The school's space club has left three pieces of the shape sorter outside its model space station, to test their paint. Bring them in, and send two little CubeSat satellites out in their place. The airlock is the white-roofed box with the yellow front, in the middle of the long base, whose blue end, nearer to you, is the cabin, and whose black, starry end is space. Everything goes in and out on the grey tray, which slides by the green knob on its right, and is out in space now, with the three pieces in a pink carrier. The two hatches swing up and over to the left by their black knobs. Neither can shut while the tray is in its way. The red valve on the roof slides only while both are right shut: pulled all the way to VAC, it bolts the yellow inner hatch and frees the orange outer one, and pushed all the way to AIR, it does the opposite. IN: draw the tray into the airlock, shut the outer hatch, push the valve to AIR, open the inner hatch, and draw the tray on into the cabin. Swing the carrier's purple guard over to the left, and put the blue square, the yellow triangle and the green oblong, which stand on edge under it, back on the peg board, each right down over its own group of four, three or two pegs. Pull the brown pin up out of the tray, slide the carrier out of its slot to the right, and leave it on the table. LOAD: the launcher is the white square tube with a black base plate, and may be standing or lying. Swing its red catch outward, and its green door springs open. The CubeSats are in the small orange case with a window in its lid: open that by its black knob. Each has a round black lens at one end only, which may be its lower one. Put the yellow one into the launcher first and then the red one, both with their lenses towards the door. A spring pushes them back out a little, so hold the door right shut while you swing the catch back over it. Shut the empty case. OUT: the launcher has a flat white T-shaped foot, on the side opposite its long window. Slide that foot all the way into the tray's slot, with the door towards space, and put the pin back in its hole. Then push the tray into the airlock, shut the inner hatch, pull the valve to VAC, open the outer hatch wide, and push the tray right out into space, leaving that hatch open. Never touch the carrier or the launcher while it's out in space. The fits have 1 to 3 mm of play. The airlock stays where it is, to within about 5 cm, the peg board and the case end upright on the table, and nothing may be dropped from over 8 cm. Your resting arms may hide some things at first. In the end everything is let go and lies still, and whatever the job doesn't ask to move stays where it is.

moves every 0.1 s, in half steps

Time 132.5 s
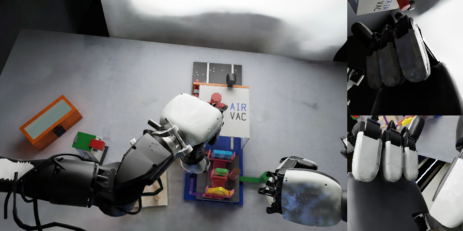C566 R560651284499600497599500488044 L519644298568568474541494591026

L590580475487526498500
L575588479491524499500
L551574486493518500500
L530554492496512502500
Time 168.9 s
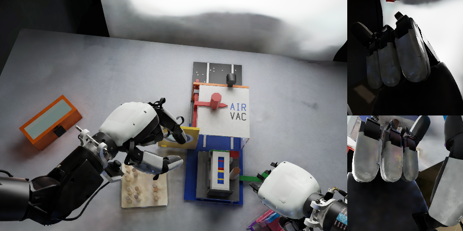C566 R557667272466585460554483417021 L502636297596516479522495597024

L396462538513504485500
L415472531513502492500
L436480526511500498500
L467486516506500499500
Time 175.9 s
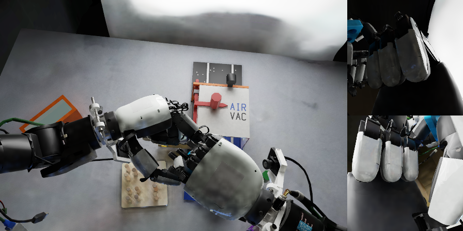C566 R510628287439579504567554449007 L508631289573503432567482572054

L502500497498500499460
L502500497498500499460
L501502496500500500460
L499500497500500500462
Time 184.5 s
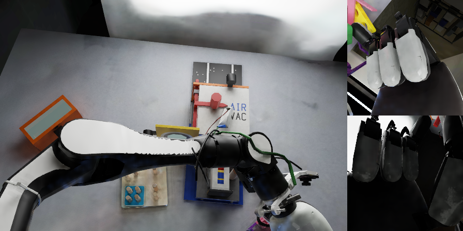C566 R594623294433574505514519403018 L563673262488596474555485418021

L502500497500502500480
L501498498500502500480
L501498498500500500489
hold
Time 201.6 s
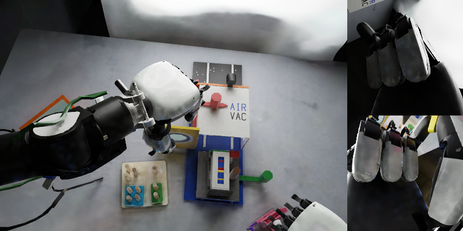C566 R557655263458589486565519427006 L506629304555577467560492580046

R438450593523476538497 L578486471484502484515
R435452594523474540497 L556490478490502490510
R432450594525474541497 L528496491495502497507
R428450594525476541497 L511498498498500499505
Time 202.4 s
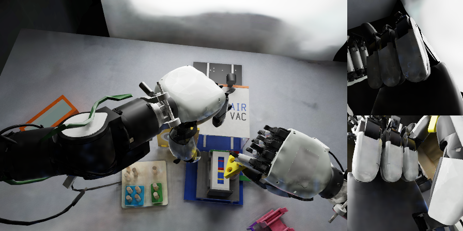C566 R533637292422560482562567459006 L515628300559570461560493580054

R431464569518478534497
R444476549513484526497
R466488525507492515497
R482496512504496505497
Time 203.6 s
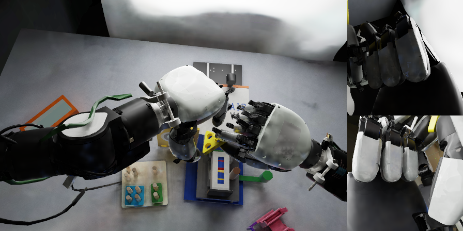C566 R524633300416550478555578470006 L516628300560570462559493580054

L509522497
L508528496499500502500
L506524495
L505520496
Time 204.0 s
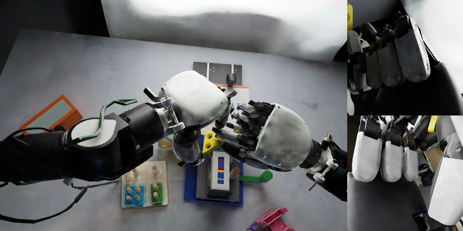C566 R524633300416550478555578470006 L517631300561570462559493581054

L504516498
L502516497
L502516497
L502518497
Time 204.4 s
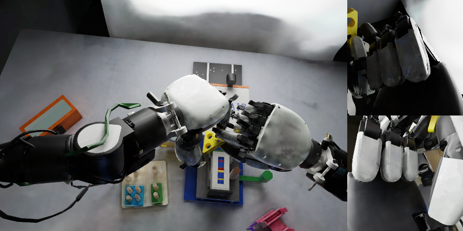C566 R524633300416550478555578470006 L518634299561570462559493581054

L501514498
L501508498
L500504500
L500502500498500499460
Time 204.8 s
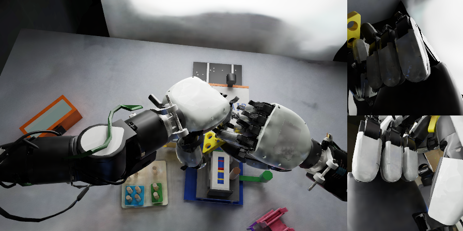C566 R524633300416550478555578470006 L519635299561570462559493580050

L497502501498500499460
L497504501500500500460
L497502501500500500461
L498502499500500500461
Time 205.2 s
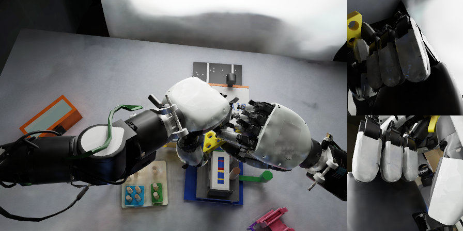C566 R524633301416551479555578470006 L519635299561569461559493580042

L500502500500500500461
hold
hold
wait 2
R500500500499500502520
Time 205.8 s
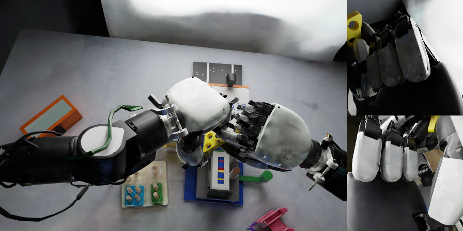C566 R524633301417551478555578470006 L519635299561569461559493580042

R500500500499500502520
R498500499499500502515
R500502500500502500510
R515492496499502497507
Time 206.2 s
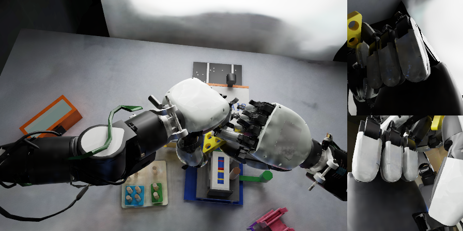C566 R524632300416549478554579470016 L519635299561569461559493580042

R530480489499500497506
R548482487492508497508 L463522497505496513490
R560492488485518497508 L425548492512492528490
R564528486467532494513 L403566486515488535490
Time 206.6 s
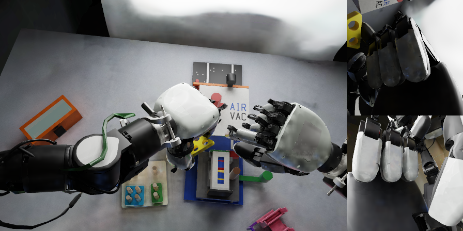C566 R531630299414547481551577460020 L511641299553578468557495582042

R565558484455540491512 L401568485515488535490
R562578480446544490517 L401566485515490535490
R560578476445544491514 L401568485515490535490
R559576475445542491518 L404568484515490535490
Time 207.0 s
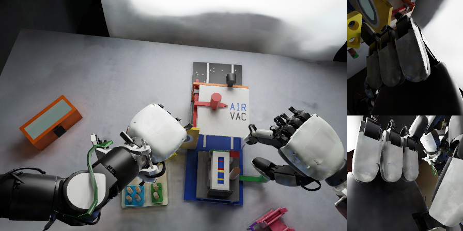C566 R541640298411545491537559428030 L495652298539590479553497585042

R558576477445542491514 L406570481514490536490
R556574478445544491515 L412566483513490534490
R556572478447544492512 L422564483513492531490
R551568479449540494510 L453554484506496519490
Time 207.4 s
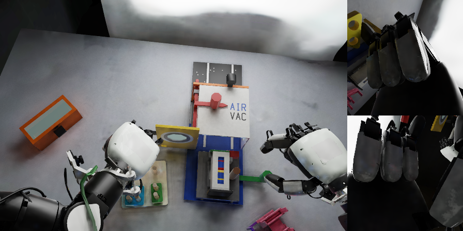C566 R553656295412547503509523403042 L476664296517598492547499588042

R549564483450538495507 L480546486502500508490
R535546485463528497506 L497526493
R520530489475518497505 L501512498
R506512495488508499505 L503502499
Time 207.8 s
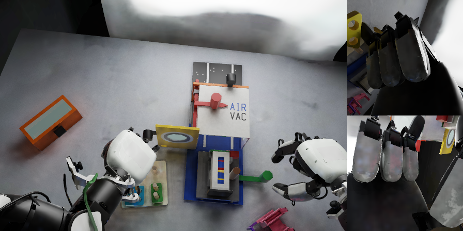C566 R560665293414550508491500400044 L474669295514599493547500588042

R501502498497502501505 L501500498
hold
hold
hold
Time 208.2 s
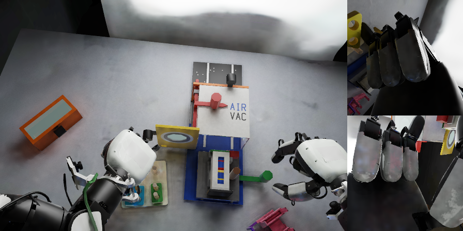C566 R560665293414550508491500400044 L474669295514599493547500588042

hold
L504506498497500501490
L505510496
L505514496
L503514499
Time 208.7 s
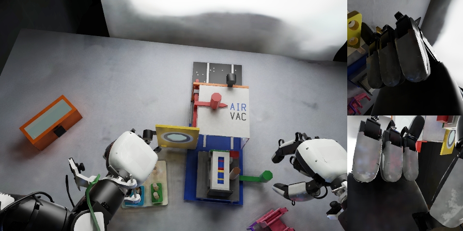C566 R560665293414550508491500400044 L475670294514599492547501588042

L500516500
L500516500
L500512500
L500504500
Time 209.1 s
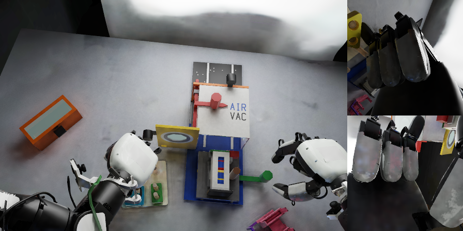C566 R560665293414550508491500400044 L475673294514599492547501588042

hold
hold
R501500498 L500506500
L500510500
L500514500
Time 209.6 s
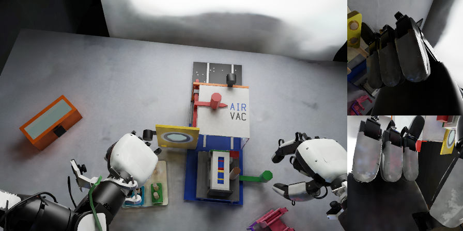C566 R560664293414550508491500400044 L475674294514599492547501588042

L500514500
L500508500498500499517
L500504500498500499517
L500502500500500500514
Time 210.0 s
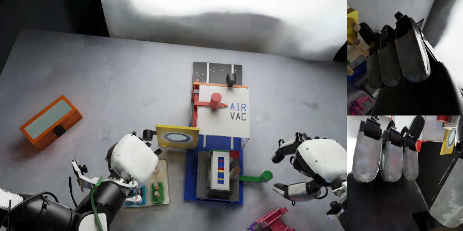C566 R560664293414550508491500400044 L475675294515599491547500588046

L498502499500500500509
L498502499499500502507
L500500500500500500505
hold
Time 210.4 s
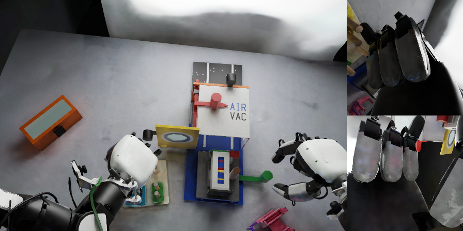C566 R560664293414550508491500400044 L475675294515599491547501588049

hold
hold
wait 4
L504482498
L508462496
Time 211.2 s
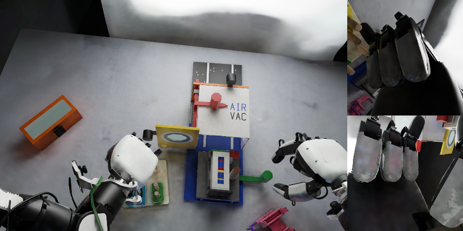C566 R560664293414550508491500400044 L475674294514599491547501588049

L514434500499498497496
L518416510500494493500
L519400525497486486500
L517392539498480482500
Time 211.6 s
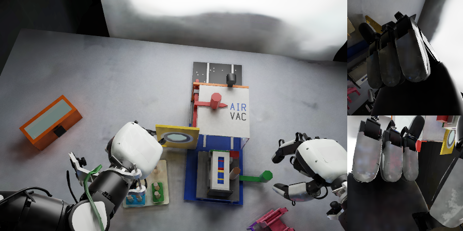C566 R560664293414550508491500400044 L479659295519598489543502590049

L520396555498470474492
L520404565498464472492
L529460571496460468492
L534510577494458467500
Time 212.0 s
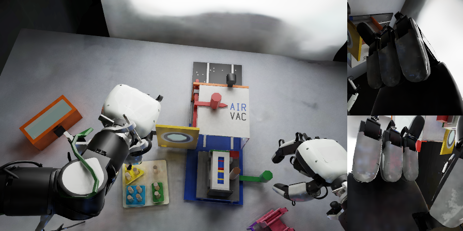C566 R560664293414550508491500400044 L484646307541591494519498598042

L523542555492472480500
L519544533495484489500
L511528512498494496500
L506514502
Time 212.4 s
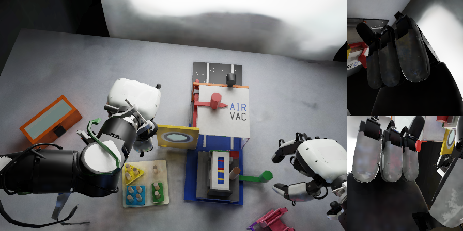C566 R560664293414550508491500400044 L487652313549587496508500600041

hold
hold
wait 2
R490520500498500499500 L500522500
R480540498 L500544500500502500500
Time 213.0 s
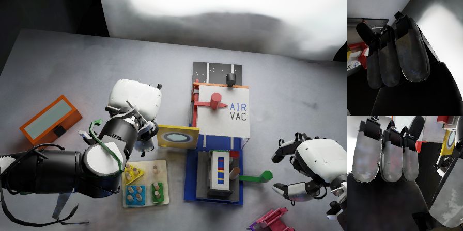C566 R560666293414551508491501400044 L487654314550587497508499600041

R471546497 L498552496
R471544497 L499546494
R481526499 L502524497
R490514500 L502510497
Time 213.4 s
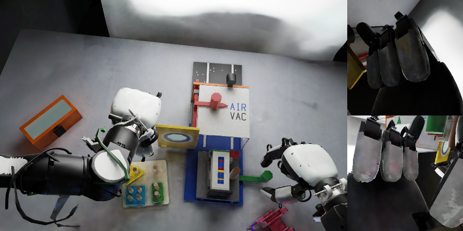C566 R555672292414550507492499400044 L487661313549587496509500600041

R497504501500500500460 L503502499498500499460
R502502504501500498460 L500500500498500499460
R503502502500500500466 L500500500500500500474
R502502501500500500483 L500500500500500500485
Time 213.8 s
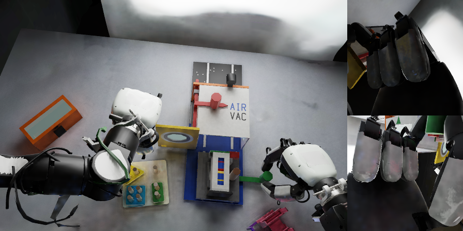C566 R555672292414550507492500400021 L487661313549587495509500600019

R503502502500500500483 L500500500500500500485
R502502501500500500483 L500500500500500500485
R502500528
R504500554
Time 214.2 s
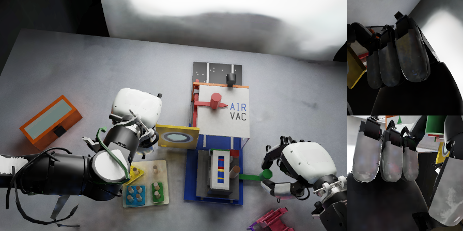C566 R555672295413549507492500400021 L487661313549587495509500600019

R506502572
R507502578
R506500582
R506500582
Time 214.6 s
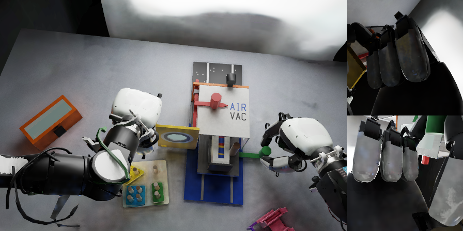C566 R557672309413550507492500400021 L487661313549587495509500600019

R506500582
R505502581
R505502574 L516482499
R504500568 L532464496
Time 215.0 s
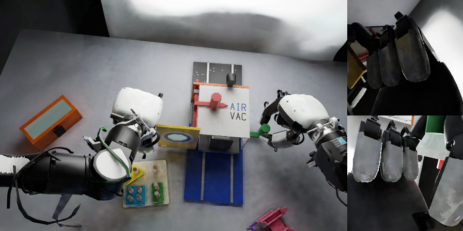C566 R558672323413550507492500400021 L487660313547588495509501600019

R500500542 L553450498
R499502519 L567446495
R498500503 L578450493502502494490
L584454495505502493490
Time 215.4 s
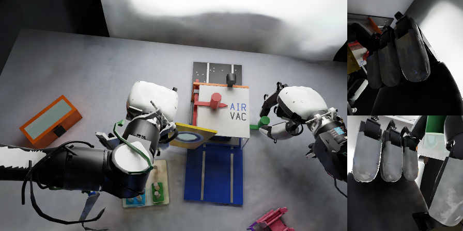C566 R558672326414550507492500400021 L495653312545589495507502600019

L594462494503502492490
L603468491503506492490
L612478493502508490490
L616488490502508490490
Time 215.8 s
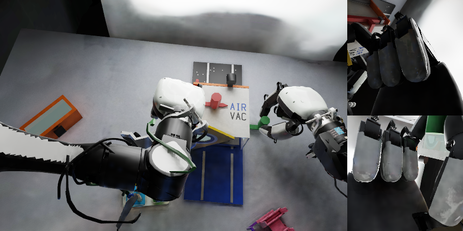C566 R558672326414550507492500400021 L506649311545589497506501600019

L607504489501506491490
L589512491499504494490
L566514492498504496490
L552516492
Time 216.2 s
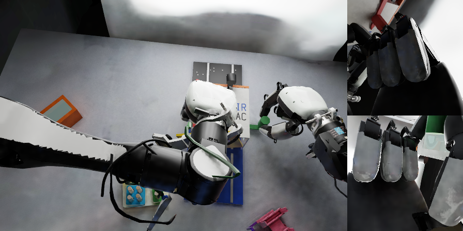C566 R558672326414550507492500400021 L522650310547588496508500600019

L543518494
L539518493
L531516494
L525512495
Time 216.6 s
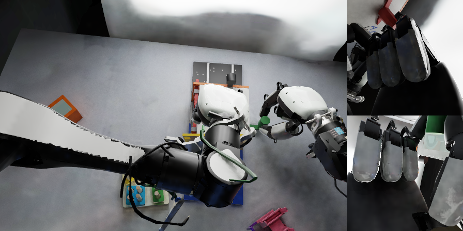C566 R558672326414550507492500400021 L527652310548588496508500600019

L518510495
L518510495
L518510495
L519512496
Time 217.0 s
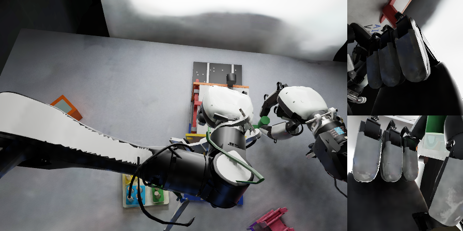C566 R558672326414550507492500400021 L530653310548588496508500600019

L518510495
L512508496
L508504496
L505504496
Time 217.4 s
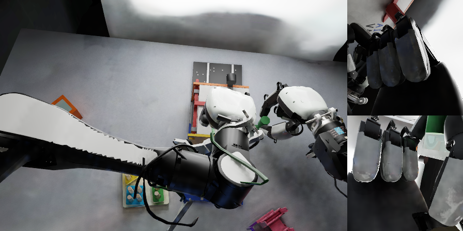C566 R558672326414550507492500400021 L531654310548587496508500600019

L504502498
L505502496
L504502498
L504502498
L504502498
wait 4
L501500498500500500524
L501500498500500500524
L501500498500500500520
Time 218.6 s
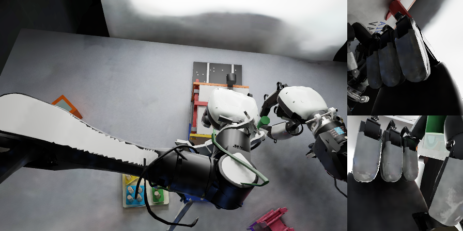C566 R558672326414550507492500400021 L533654309550587495509500600028

L496500502502500501512
L492480504502498501508
L492464504502498501506
L495442514502498501506
